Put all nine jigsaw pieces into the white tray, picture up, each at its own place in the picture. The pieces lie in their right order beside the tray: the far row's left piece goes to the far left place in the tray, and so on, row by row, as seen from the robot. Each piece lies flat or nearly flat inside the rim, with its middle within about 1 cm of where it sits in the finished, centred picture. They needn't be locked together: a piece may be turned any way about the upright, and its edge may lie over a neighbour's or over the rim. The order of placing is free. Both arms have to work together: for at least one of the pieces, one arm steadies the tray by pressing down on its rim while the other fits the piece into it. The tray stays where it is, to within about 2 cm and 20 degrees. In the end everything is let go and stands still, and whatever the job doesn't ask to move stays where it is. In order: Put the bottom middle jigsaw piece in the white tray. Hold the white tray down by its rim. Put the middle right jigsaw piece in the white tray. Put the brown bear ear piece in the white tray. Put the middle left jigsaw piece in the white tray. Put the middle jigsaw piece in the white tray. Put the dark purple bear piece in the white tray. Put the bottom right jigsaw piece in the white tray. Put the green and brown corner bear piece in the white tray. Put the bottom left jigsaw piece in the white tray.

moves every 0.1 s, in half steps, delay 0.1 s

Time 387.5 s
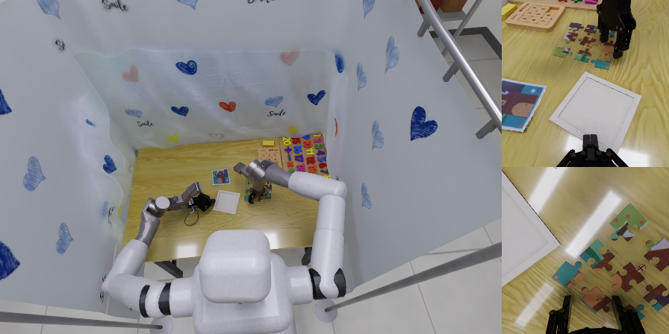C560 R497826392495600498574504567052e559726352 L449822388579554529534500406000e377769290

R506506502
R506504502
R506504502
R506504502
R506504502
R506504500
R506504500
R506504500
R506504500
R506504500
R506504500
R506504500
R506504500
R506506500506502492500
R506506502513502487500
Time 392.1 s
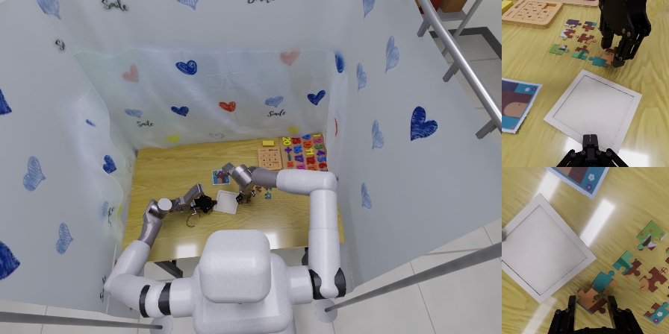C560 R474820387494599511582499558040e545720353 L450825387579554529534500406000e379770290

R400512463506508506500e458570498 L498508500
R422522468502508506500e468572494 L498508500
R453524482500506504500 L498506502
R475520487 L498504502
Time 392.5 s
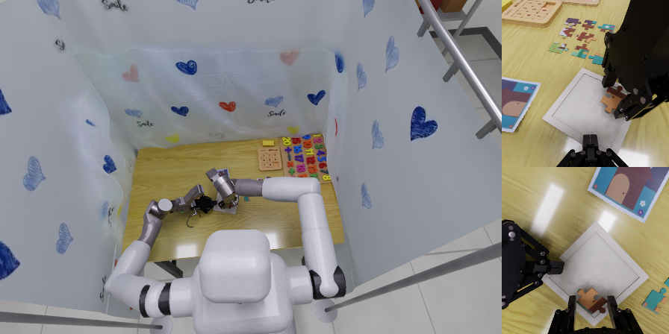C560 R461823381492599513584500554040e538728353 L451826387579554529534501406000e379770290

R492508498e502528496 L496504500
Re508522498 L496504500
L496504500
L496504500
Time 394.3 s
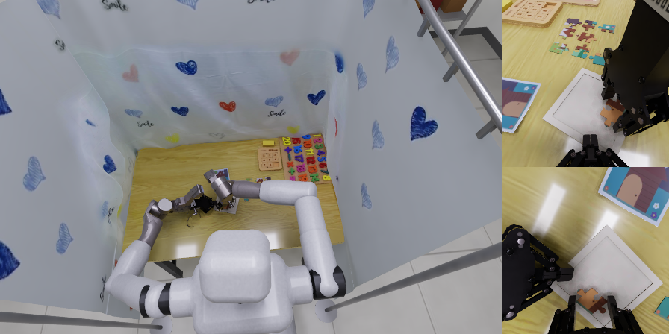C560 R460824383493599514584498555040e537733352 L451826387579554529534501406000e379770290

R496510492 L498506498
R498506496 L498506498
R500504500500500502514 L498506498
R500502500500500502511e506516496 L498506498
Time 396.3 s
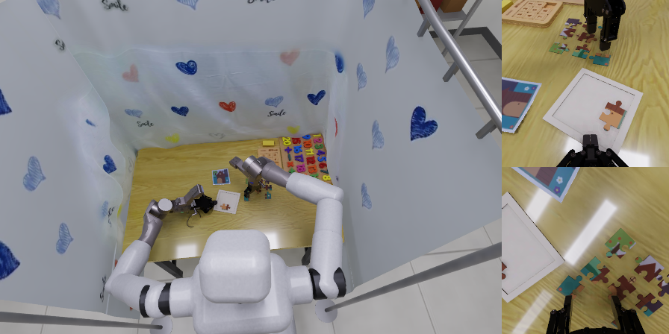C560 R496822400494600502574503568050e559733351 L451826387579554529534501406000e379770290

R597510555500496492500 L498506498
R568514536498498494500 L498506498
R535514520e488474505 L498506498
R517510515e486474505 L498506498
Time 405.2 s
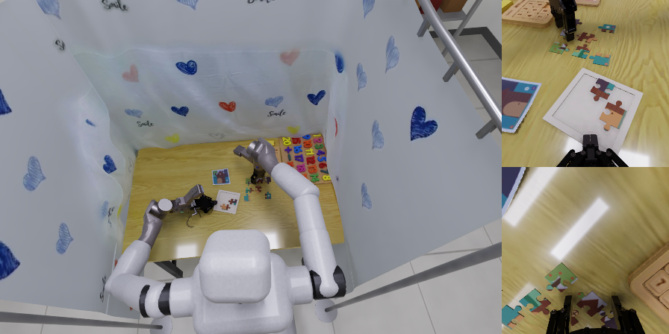C560 R500827418499600502568499573050e536728353 L451826387579554529534501406000e379770290

R510504491 L498506498
R506506496 L498506498
R504506498498500500484 L498506498
R504506498498500500484 L498506498
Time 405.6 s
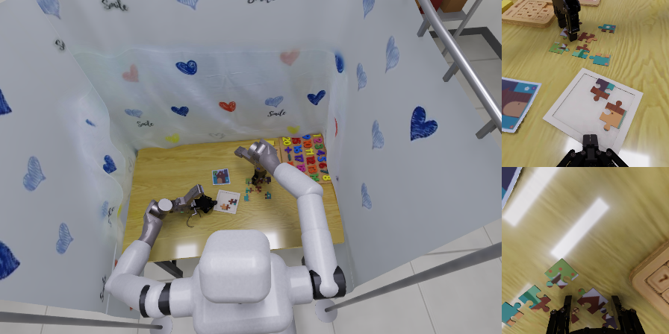C560 R501827417498600501568500573044e539728353 L451826387579554529534501406000e379770290

R506506498500500500490 L498506498
R504504498500500500495 L498506498
R504504498500500500495 L498506498
R504504498498502500494 L498506498
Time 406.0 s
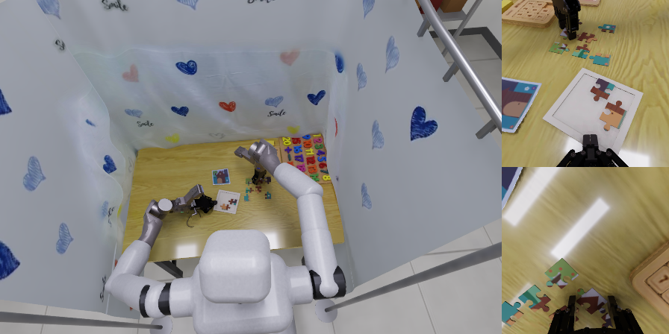C560 R501827417498600502568500574040e539727353 L451826387579554529534501406000e379770290

R504490498498502500504 L498506498
R504478498 L498506498
R486470493 L498506498
R471468488502504502500 L498506498
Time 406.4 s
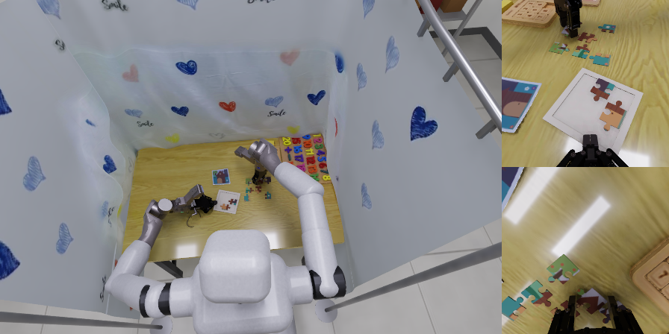C560 R500823416499600501569500573040e540727353 L451826387579554529534501406000e379770290

R438476469504510504500 L498506498
R414480458506516504500 L498506498
R397490445502516508500e486506499 L498506498
R397496443502516508500e472500499 L498506498
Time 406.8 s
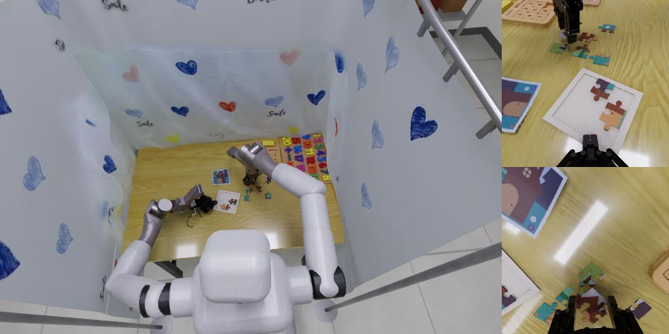C560 R485820409496600504576500565040e539727353 L451826387579554529534501406000e379770290

R402502449506514502500 L498506498
R402506449504514504500 L498506498
R420514454502510504500 L498506498
R442516467502508504500 L498506498
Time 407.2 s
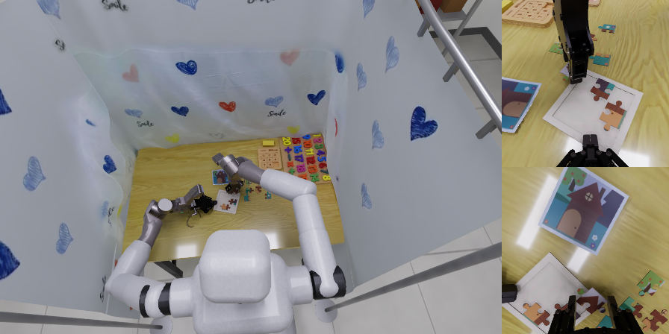C560 R467822400495600509583499556040e533729352 L451826387579554529534501406000e379770290

R467516480e488538491 L498506498
R485516489e496542492 L498506498
R492512492 L498506498
R500504498 L498506498
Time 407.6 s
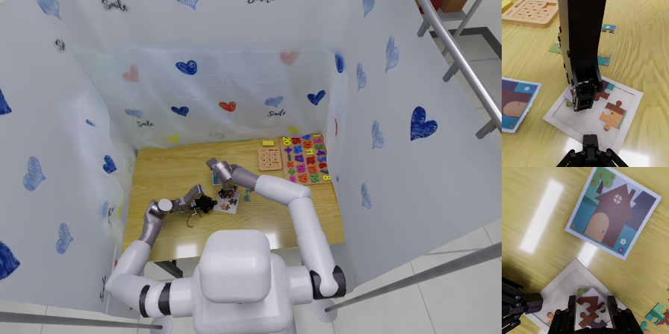C560 R462825397494599509584500555040e530734351 L451826387579554529534501406000e379770290

L498506498
L498506498
L498506498
L498506498
L498506498
L498506498
L498506498
L498506498
L498506498
L498506498
L498506498
R500504500 L498506498
R500506500 L498506498
R500504498500500500514 L498506498
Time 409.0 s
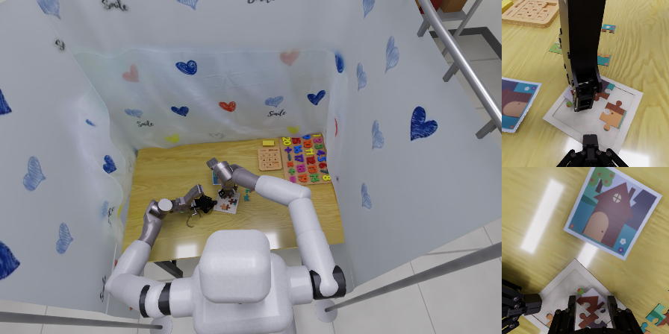C560 R463825397494599509584500555040e531734351 L451826387579554529534501406000e379770290

R498502498500500500511 L498506498
R502492498500500500507e506510498 L498506498
R504482500e510508501 L498506498
R524474507496494500500 L498506498
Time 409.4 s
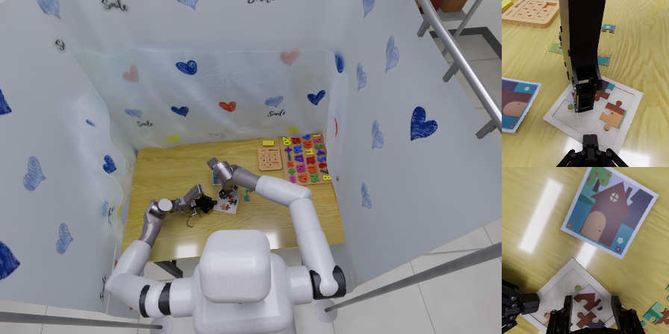C560 R464823398495599509584500554050e533735351 L451826387579554529534501406000e379770290

R547470514494488498500 L498506498
R582482534494486494500 L500498500
R602498541492482494500 L500490500
R586516532494486496500 L498478500
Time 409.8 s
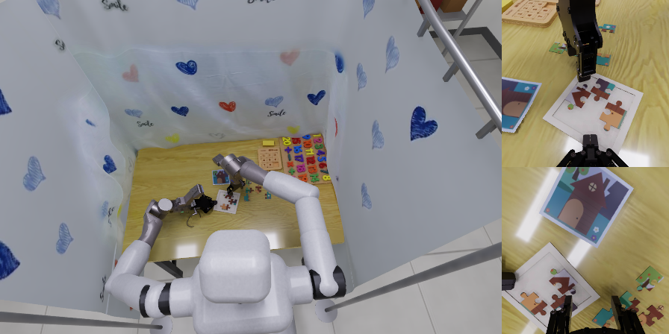C560 R479821402496600502576502565050e538732352 L450826387579555529534500406000e378770290

R573522530498490492500 L494468500
R537522514498496496500 L480456495
R514516507 L466452492
R500510500e486482501 L431456482
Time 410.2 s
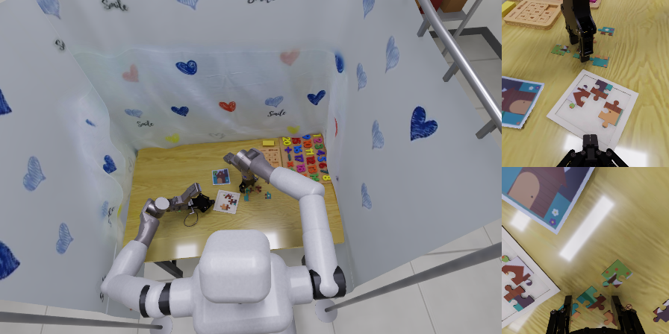C560 R487825405498600501574501567050e540728353 L444819385579555528534500406000e374766287

R498506498e484476501 L405456471
R502496506 L411470475
R498496502 L437480483
R496498500 L461488488
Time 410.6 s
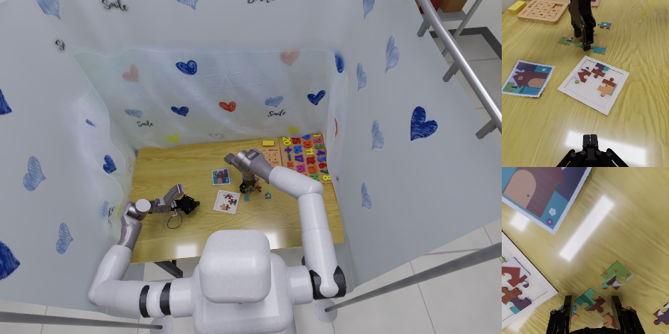C560 R487825405499600501574500567050e539726353 L430814381579555528534500406000e369760282

R496500500 L470490492
Re490484499 L486492495
Re490484499 L496494500
R504496502 L502492502
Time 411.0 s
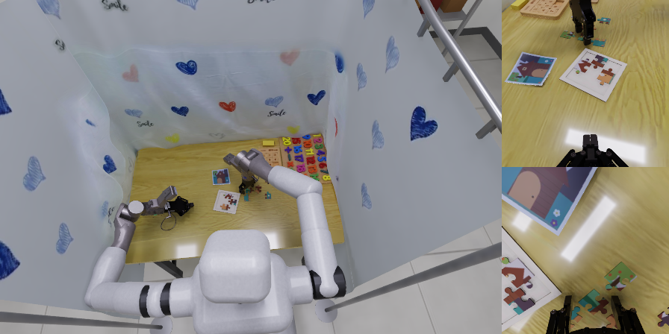C560 R487825405499600501574500567050e538725353 L425814380578555529534500406000e367758280

L504492502
L504492502
L504492502
L504494502
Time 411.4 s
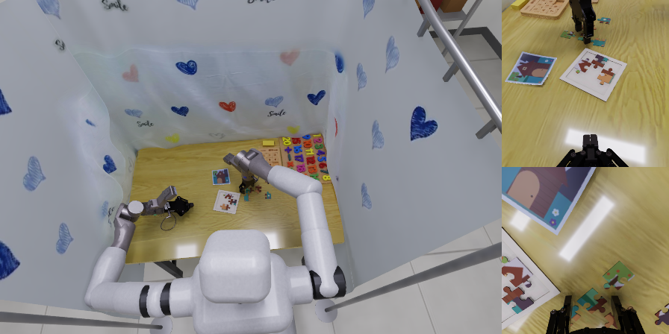C560 R487825405499600501574500567050e538725353 L425814380578555529534500406000e367758280

L504496500
L502496500
hold
hold
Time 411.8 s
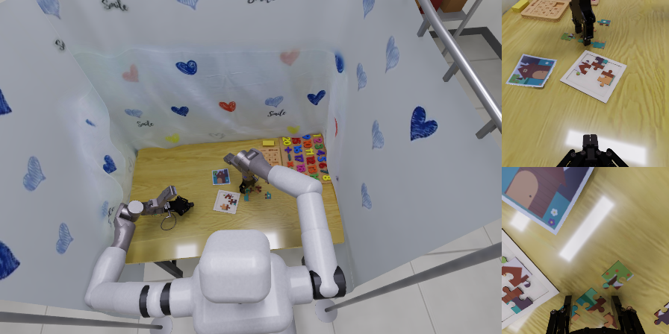C560 R487825405499600501574500567050e538725353 L426813380579554529534500406000e367759280

hold
R498506500
R498512502
R506510496
R513506489
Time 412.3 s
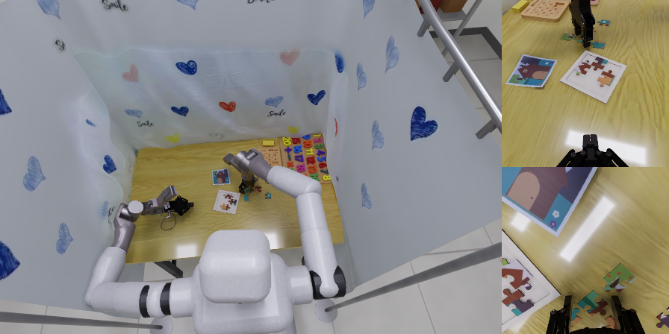C560 R486827405498600501574500567050e537724353 L426813380579554529534500406000e367759280

R510504493e504486500
R506506498e494488500
R506506500500498496484
R504506498500500498484
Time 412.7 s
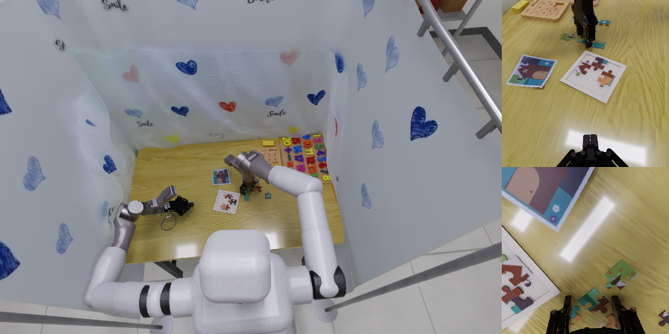C560 R487827404499600502574500567045e538723353 L426813380579554529534500406000e367758280

R502504496500500500490
R502504496500500500494
R502504496498500500494
R502504496498500500495
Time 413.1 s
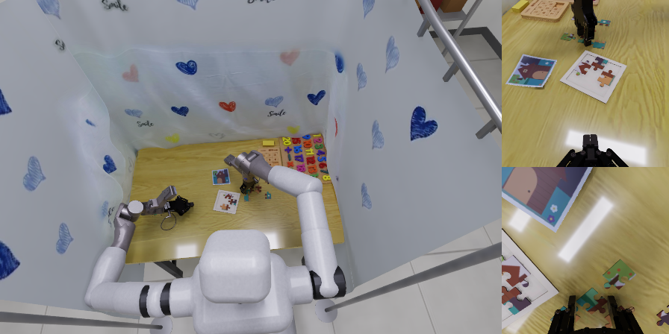C560 R487827404498600502574500567040e538722353 L426813380579554529534500406000e367758280

R502490498500500498505
R502476498
R482466495500502502500
R466464494504504502500
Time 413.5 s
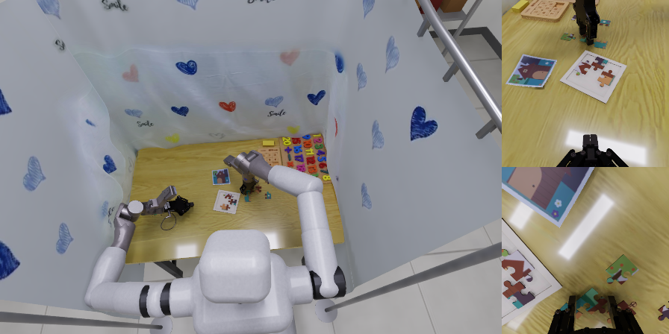C560 R487824403499600501574500567040e537721353 L426813380579554529534500406000e367758280

R429472478506508504500
R396478467506512506500
R382488458506512506500
R384498460508514506500e450540489
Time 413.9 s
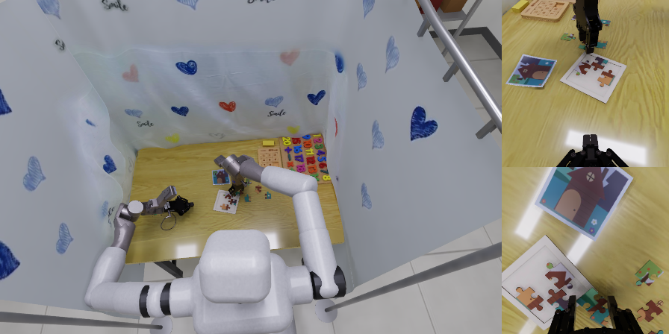C560 R469820397496600505580500560040e531721352 L426813380579554529534500406000e367758280

R408510467506510504500e464556490
R424520466500510508500
R457518484502506504500
R480514493
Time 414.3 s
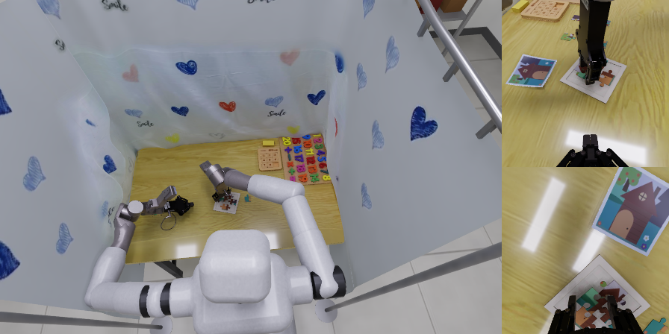C560 R454823391494599508584500555040e524729350 L426813380579554529534500406000e367758280

R494506502e502528496
R498500504e506524498
hold
R502498506
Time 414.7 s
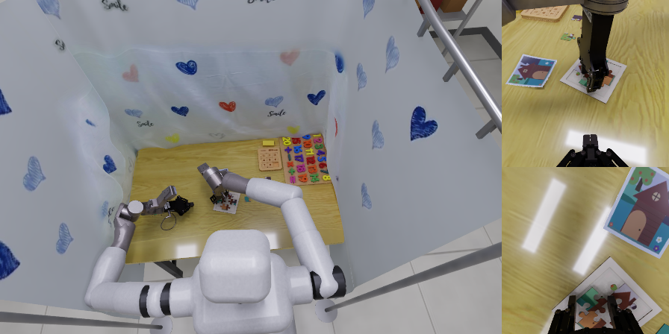C560 R454824391494599509584500555040e523732350 L426813380579554529534500406000e367758280

R502496506
R502496506
R500498504
hold
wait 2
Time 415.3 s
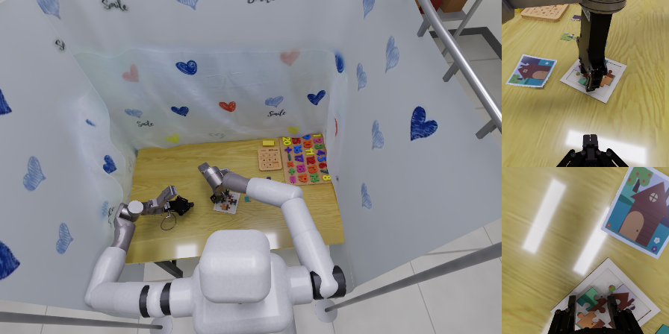C560 R454824391494599509584500554040e523732350 L426813380579554529534500406000e367758280

hold
R500502500
R500506500
R500506500500500500514
R500504498498500500512e506530496
R502494498498500500508e514534497
R504490494
